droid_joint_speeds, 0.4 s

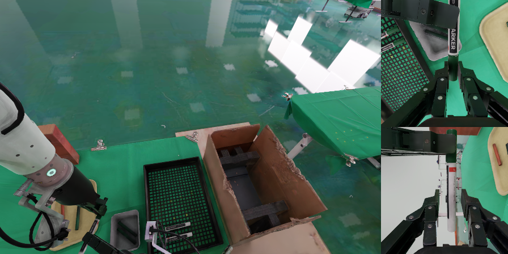R joints 21 -78 -42 55 -18 -43 17, 337 160 199, 58 81 -8, -5 -7 -100, 31. L joints -115 73 105 -62 78 76 70, 406 143 204, -5 -7 -100, 36 93 -8, 13. Camera 221 -57 778, 63 -18 -75, -19 -98 7

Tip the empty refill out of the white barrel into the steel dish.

[-0.21, 0.24, 0.05, 0.20, 0.05, -0.12, -0.01, 0.67, 0.00, 0.00, 0.00, 0.00, 0.00, 0.00, 0.00, 1.00]
